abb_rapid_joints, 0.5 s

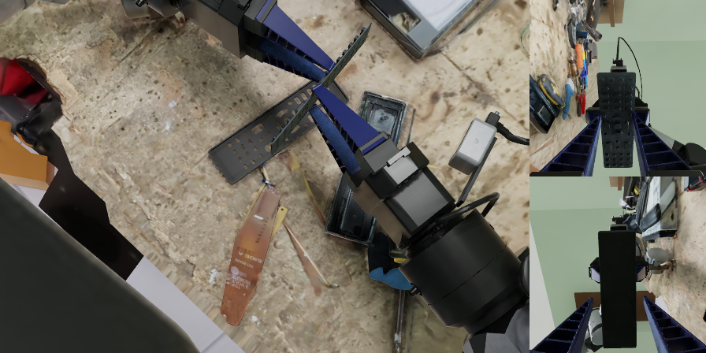R joints -19 -37 31 -83 -140 52 -111, 355 3 181, 29 96 0, 0 0 -100, 65. L joints -30 22 -6 -58 115 83 104, 384 22 180, 11 -99 0, 0 0 100, 41. Camera 168 -79 867, 14 11 -98, 62 -78 0
T_ROB_R: MoveAbsJ [-19.3,-36.5,31.5,-83.1,-140.3,51.6,-111.1], vmax, fine, tool0;
T_ROB_R: g_MoveTo 65.4;
T_ROB_L: MoveAbsJ [-29.8,21.7,-5.6,-57.6,115.1,83.1,104.2], vmax, fine, tool0;
T_ROB_L: g_MoveTo 41.2;

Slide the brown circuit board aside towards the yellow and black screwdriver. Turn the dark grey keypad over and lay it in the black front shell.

T_ROB_R: g_MoveTo 36.7;
T_ROB_L: MoveAbsJ [-29.8,21.7,-5.5,-57.6,115.2,83.1,104.3], vmax, fine, tool0;
T_ROB_L: g_MoveTo 38.5;
